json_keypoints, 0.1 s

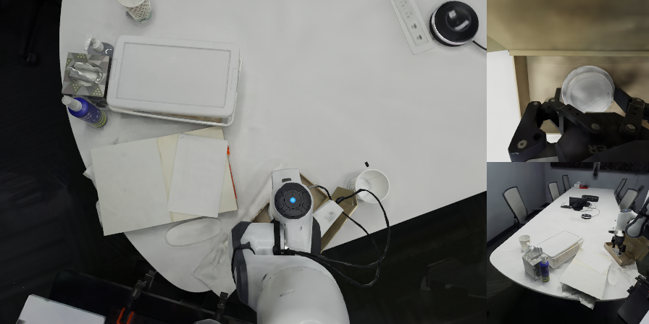R 476 -215 18, -5 -11 -99, -91 42 0, 88. Camera 464 -94 1011, 11 3 -99, 26 -96 0
{"arm": {"points": [481.6, -201.7, 137.2, 524.9, -237.7, 18.3, 427.1, -192.9, 17.8]}}

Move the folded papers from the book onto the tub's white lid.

{"arm": {"points": [478.3, -199.2, 183.0, 520.9, -234.8, 63.7, 422.9, -190.0, 64.1]}}
